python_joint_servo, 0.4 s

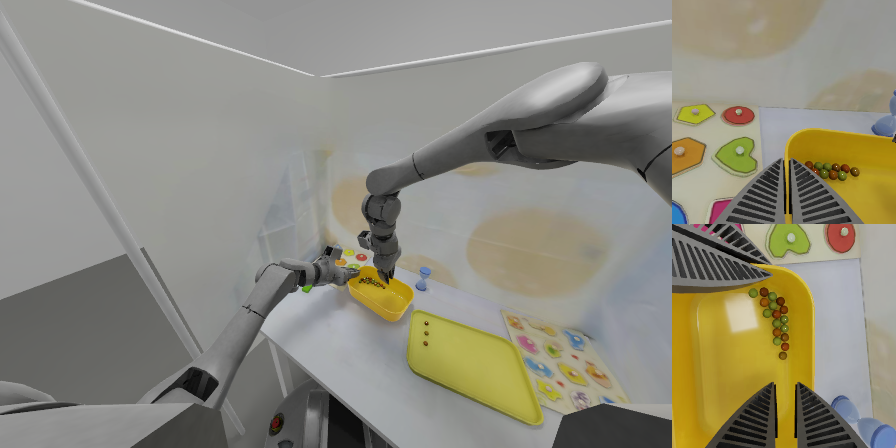R joints 47 -15 -136 -88 133 -58 -28, 403 -170 89, 23 -24 -94, 68 -65 33, 19. L joints 57 13 20 -102 -14 50 -25, 479 -62 53, 57 -66 -49, -68 -71 17, 4. Base. Camera -126 24 592, 89 0 -46, 0 -100 0
right.servo_j([0.818, -0.269, -2.372, -1.530, 2.329, -1.010, -0.493])
right.gripper.move(0.019)
left.servo_j([0.999, 0.225, 0.345, -1.785, -0.241, 0.879, -0.437])
left.gripper.move(0.004)
base.move(0.000, 0.000, 0.000)

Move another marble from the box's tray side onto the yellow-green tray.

right.servo_j([0.778, -0.248, -2.370, -1.487, 2.291, -1.010, -0.470])
left.gripper.move(0.000)
